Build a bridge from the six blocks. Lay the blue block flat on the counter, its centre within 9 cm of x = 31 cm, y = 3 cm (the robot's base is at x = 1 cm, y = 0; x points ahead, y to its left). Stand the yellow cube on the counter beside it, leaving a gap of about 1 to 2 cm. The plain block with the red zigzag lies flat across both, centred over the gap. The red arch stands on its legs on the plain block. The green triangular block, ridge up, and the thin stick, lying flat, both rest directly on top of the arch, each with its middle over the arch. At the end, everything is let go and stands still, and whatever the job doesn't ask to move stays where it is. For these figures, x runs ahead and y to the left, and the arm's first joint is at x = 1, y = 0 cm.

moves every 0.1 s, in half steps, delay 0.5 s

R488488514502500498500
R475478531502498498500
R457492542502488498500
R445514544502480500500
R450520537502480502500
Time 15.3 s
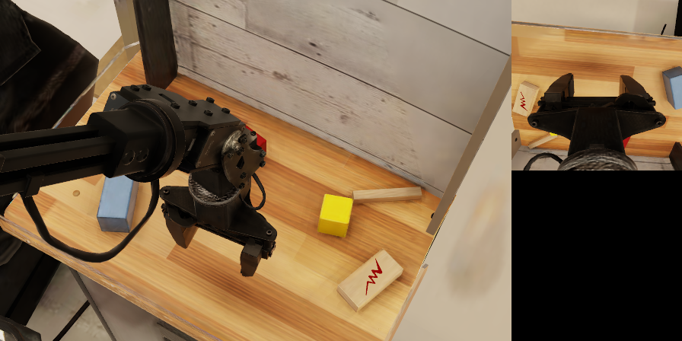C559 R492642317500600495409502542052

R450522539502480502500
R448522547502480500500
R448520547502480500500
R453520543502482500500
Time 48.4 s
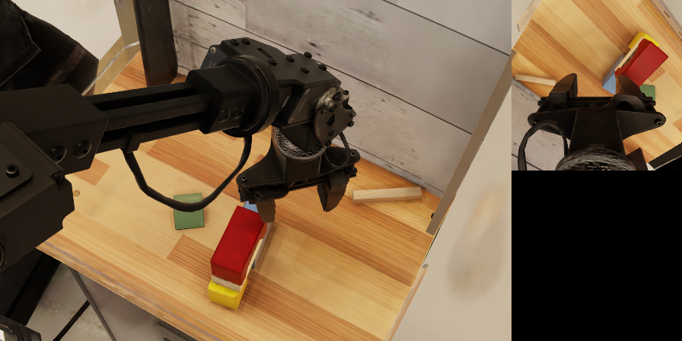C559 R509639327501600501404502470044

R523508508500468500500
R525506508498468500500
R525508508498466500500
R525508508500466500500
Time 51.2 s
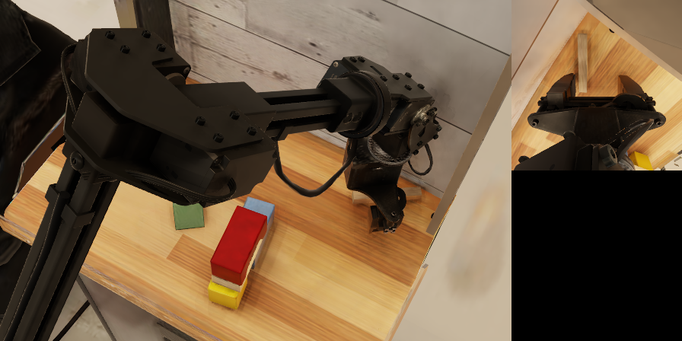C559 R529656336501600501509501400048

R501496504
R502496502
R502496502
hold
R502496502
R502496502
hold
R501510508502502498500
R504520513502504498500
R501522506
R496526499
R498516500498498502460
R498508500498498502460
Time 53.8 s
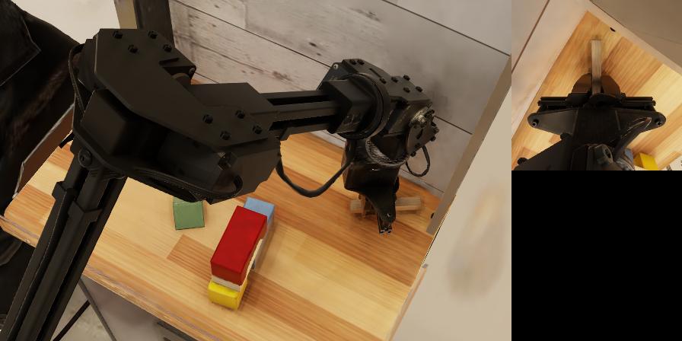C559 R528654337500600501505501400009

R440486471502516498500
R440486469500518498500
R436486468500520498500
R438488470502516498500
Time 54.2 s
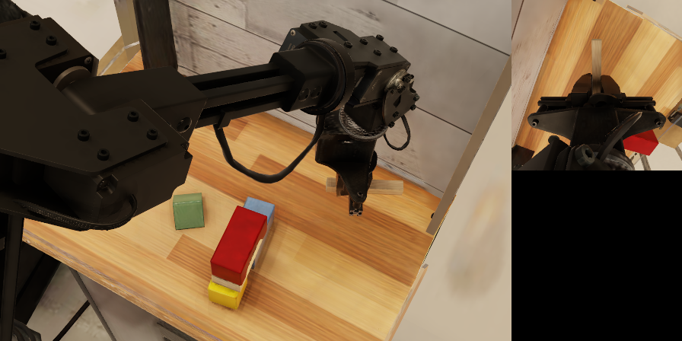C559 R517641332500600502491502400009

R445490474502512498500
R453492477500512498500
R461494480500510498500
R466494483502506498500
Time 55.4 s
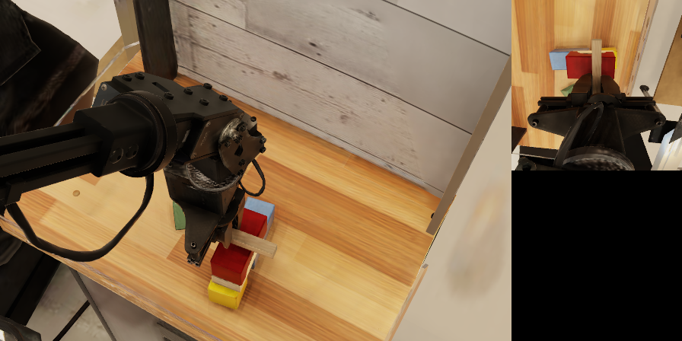C559 R491638320501600502462502408009

R505498497
R504498499
R502498498
R502498498
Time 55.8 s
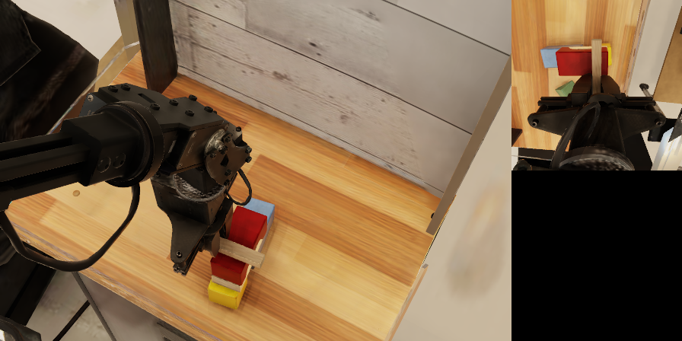C559 R489639319501600502460502409009

R503498496
R503498496
R502498498
R502498498
R503498496
R503498496
R502498498
hold
R503498496
R503498496
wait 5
R503508494500496502500
R505516493498494502500
R503518494
R499516496
R497510495498500502512
R497508495498500502512
R497508495498500502508
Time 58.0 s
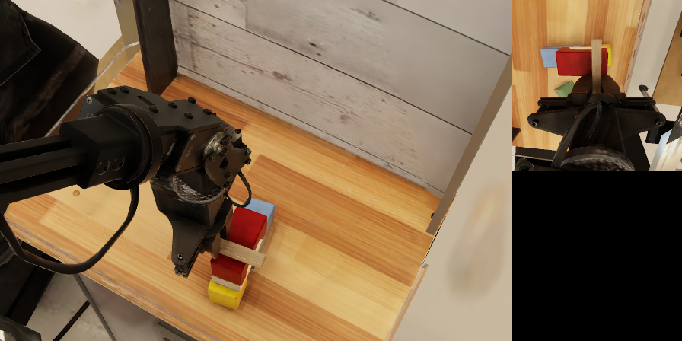C559 R490639318502600503462503408009

R499506496
R499506496
R497506495
R497480510500502500500
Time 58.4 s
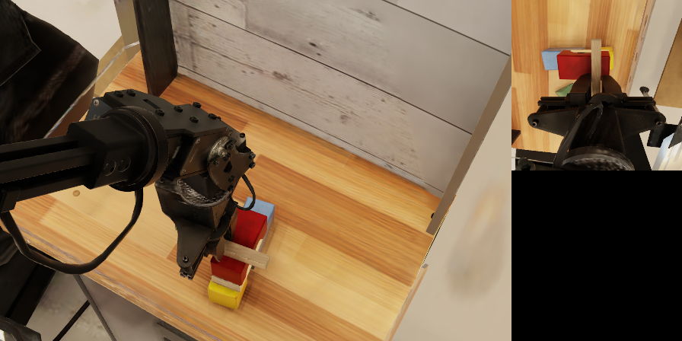C559 R490641318502600503462503407019

R496456524502506498500
R490468527500512500505
R489486533500516500505
R484502526497524504510
R486506526498530502508
R486510528498532502512
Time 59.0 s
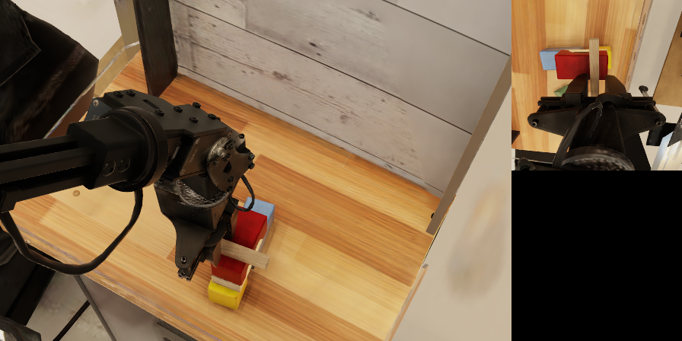C559 R490638319501600501459501409019

R485510530500530502508
R485512530500530500511
R486514528500532502508
R488516528500530502511
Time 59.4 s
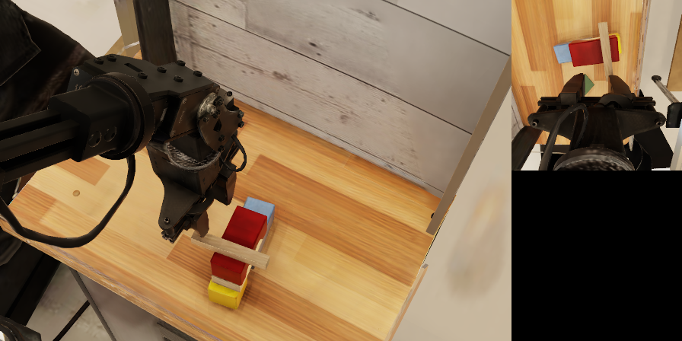C559 R488636325502600503442504418030

R488516526500530502508
R488520525500530500505
R487522522500532502500
R487526520500532502500
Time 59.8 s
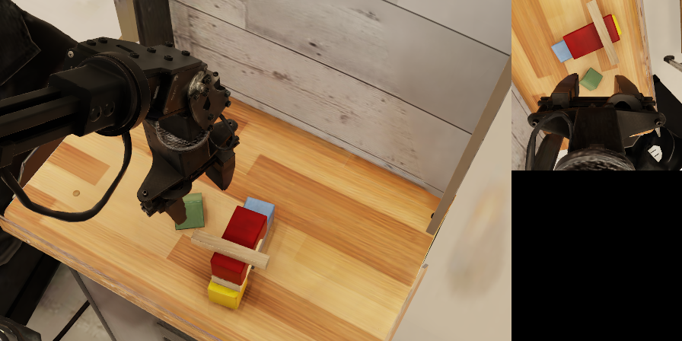C559 R486638330501600502422502438046

R489528519500532502500
R489528517498532502500
R490530515498532502500
R490532511500528502500
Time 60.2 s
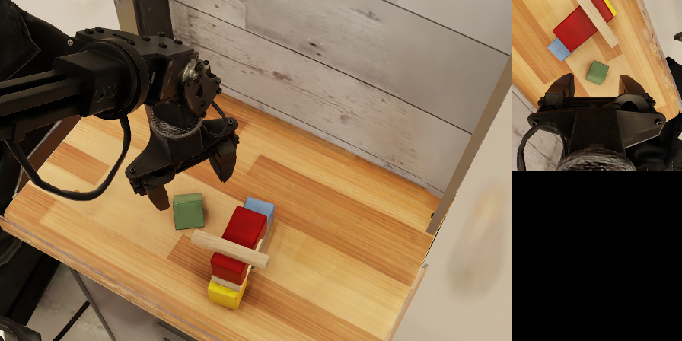C559 R484640333502600502410502456051

R493534507500526502500
R493522505498514502500
R492520499
R492522499
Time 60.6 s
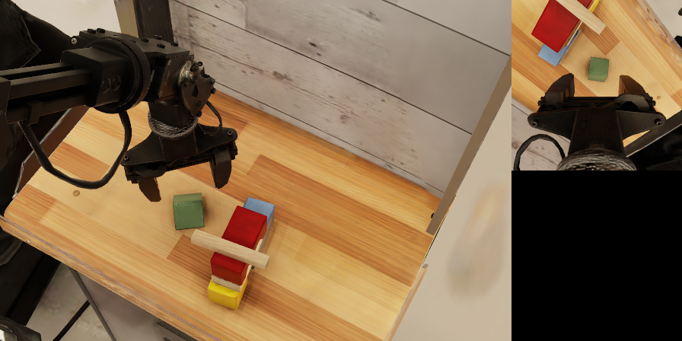C559 R483645336502600501402502480051

R492524497
R492522497
R493522495495500503500
R491520493495502503500
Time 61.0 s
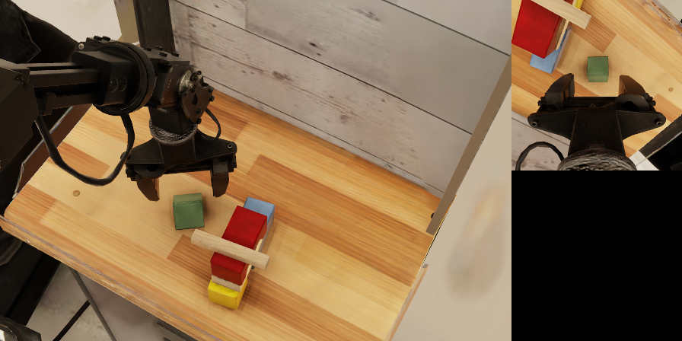C559 R483649337502600501400502491051

R495512495498500502500
R500502498
R499504496
R499504496
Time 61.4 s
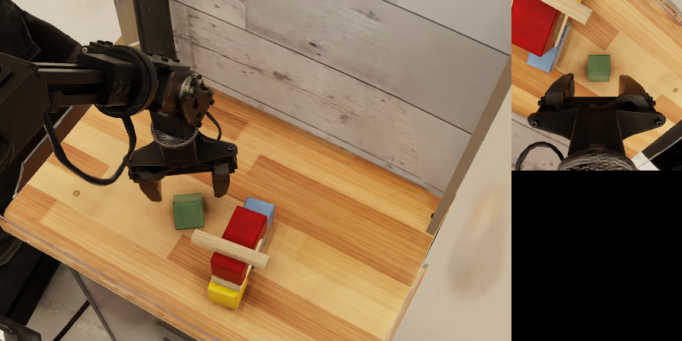C559 R483652337502600502400502491051

R498504498
R496504497
R496504497
R496504497
R496504497
R496504497
R496504497
R496504497
R498504498
R498504498
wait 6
R499520496500498500500
R495540491498496502500
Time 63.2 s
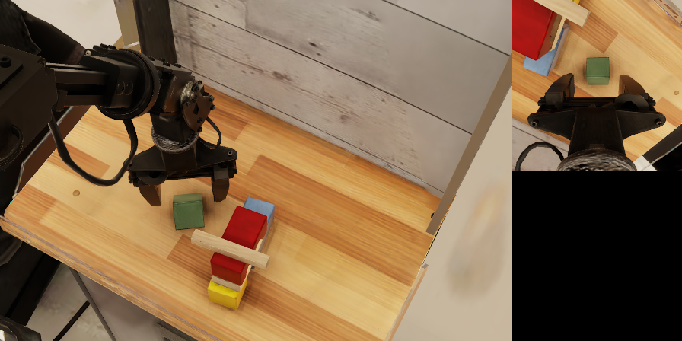C559 R483653337502600501400502491051

R495542491
R499534496
R500518500500500500471
R500506500500500500471
R502498502502500498482
R500500502502500498493
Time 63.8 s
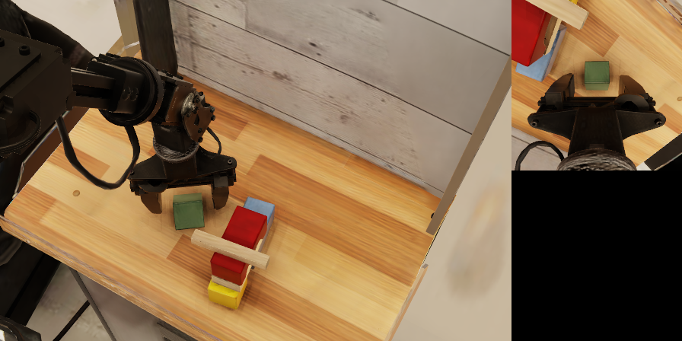C559 R482658337501600500401501490051

R500500502502500498494
R500498502502500498494
R503468507504498499504
R504436513507498497500
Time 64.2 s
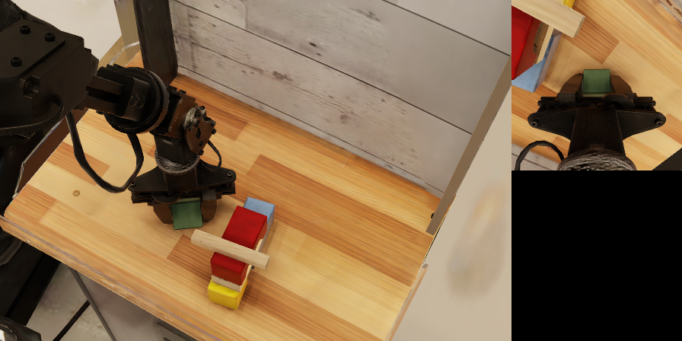C559 R482661336500600499401500490029

R511412508507498497500
R522404503507498497500
R522430499507508497500
R525454498507520495500
R520468489502526498500
R520470489500526498500
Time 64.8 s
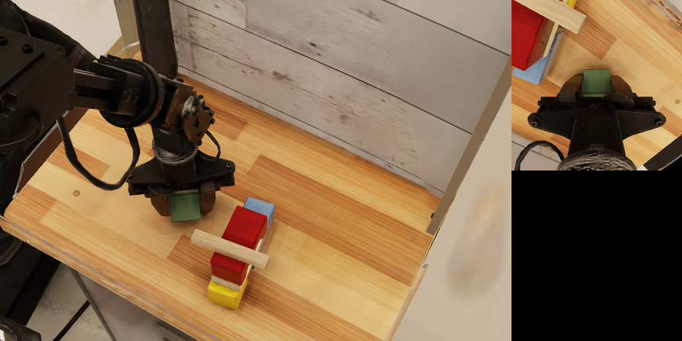C559 R482653336500600499401500490029

R530468478500532498500
R539468469502534498500
R544474466503536496500
R539482467500532498500
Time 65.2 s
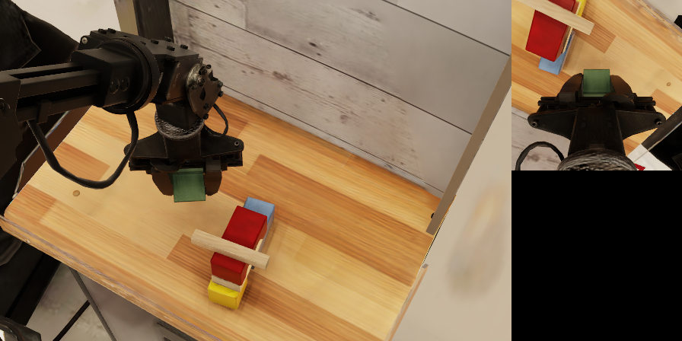C559 R485643334500600501400500502029

R530486474500524498500
R523496479500518498500
R519502485498512498500
R514508486498510500500
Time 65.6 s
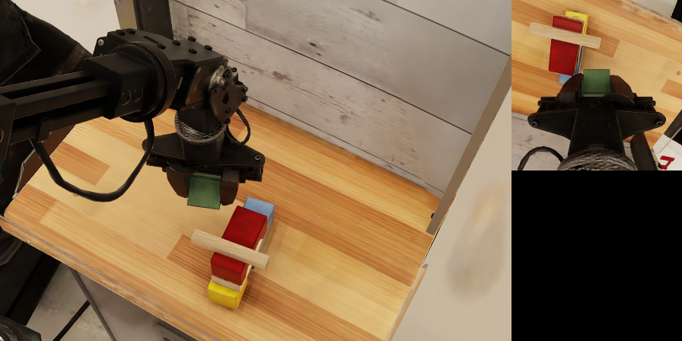C559 R491639330500600502403500524029

R510510485498508500500
R510510485498508500500
R510510489498508500500
R507504497500502498500
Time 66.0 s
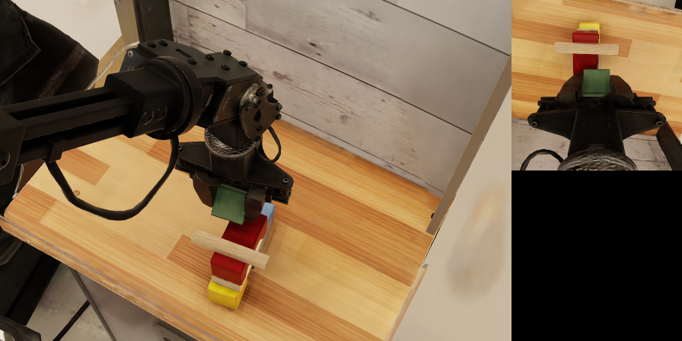C559 R495638326500600501407500536029

R502496502502494498500
R502496502
hold
hold
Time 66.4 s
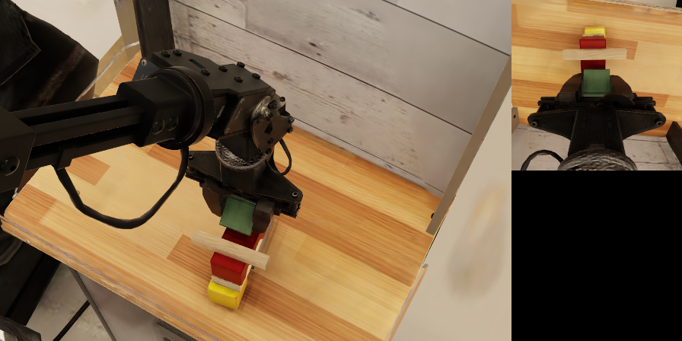C559 R497639324500600500409500541029

hold
hold
hold
R501506492498498500500
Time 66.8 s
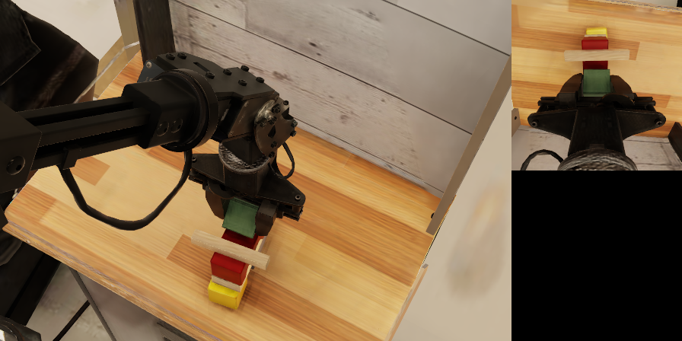C559 R497639324500600500408500540029

R500516486498496500500
R501514490
R501510496
R502506498500500500514
R502504498500500500511
R500504498500500500507
R500504498
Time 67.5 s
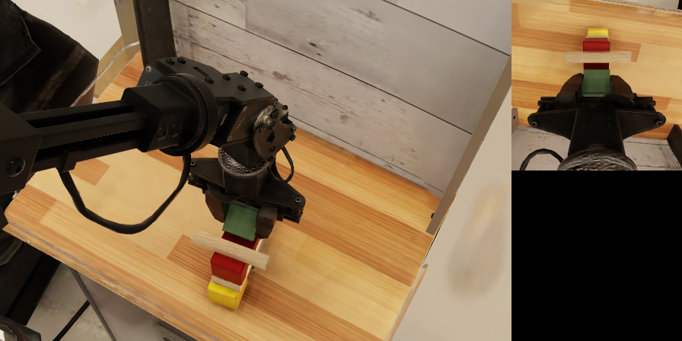C559 R497641323500600501407500538029

R500504498
R501504496
R504478503500502498500
R505452507503502496500
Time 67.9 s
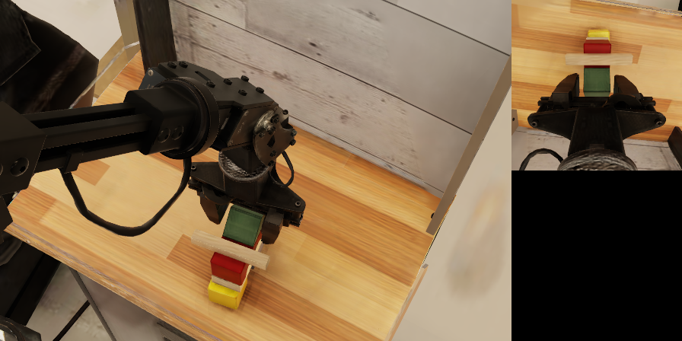C559 R497641324500600501407500537039

R495432505503504496512
R493420509505504495513
R487434504503500496508
R486448500
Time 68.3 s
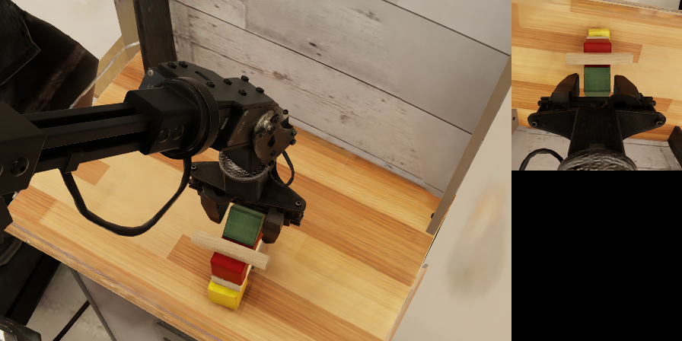C559 R497641324500600501407500537039

R493474495500498500500
R501492496
hold
hold
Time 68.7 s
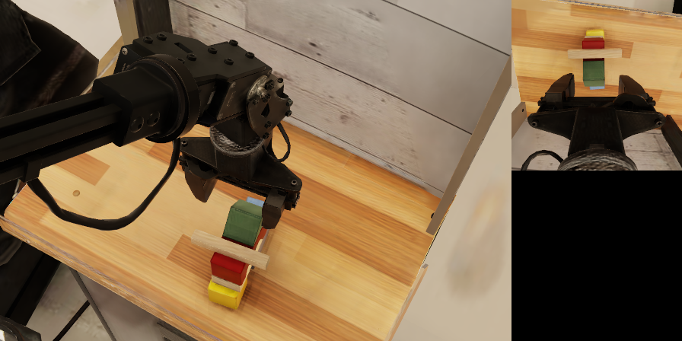C559 R495629323500600501408500540051

hold
hold
hold
hold
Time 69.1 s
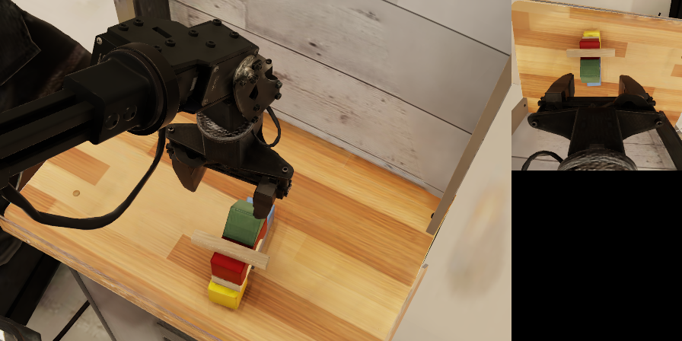C559 R494626323500600501408500539051

hold
hold
hold
hold
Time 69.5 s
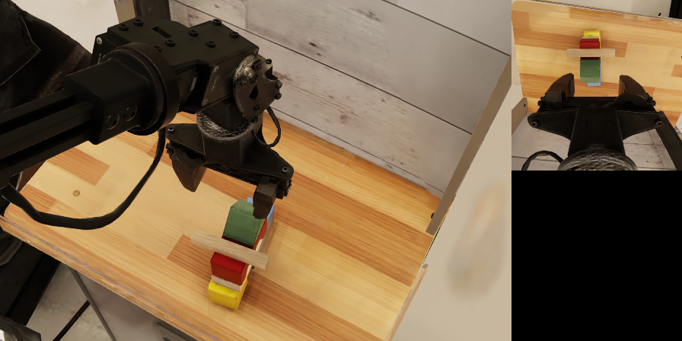C559 R494626323500600501408500539051

hold
hold
hold
hold
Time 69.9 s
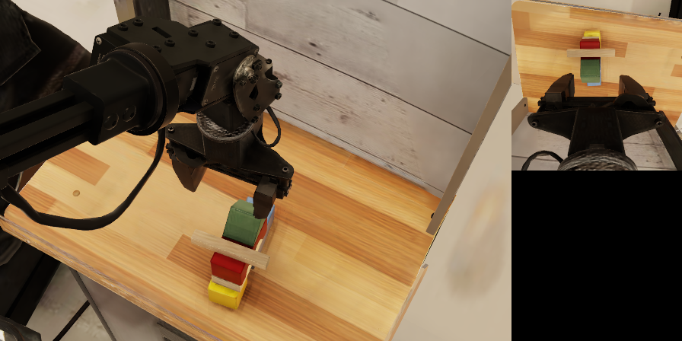C559 R494626323500600501408500539051

done
